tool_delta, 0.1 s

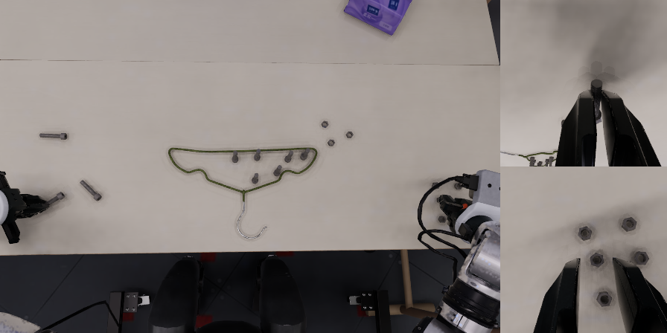R 410 675 115, 12 82 56, 98 1 -22, 25. L -348 697 104, 33 92 20, -53 0 85, 7. Camera 719, 5 97 25, 100 -5 0

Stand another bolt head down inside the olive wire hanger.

R500500500500500500501 L503499490500502499493
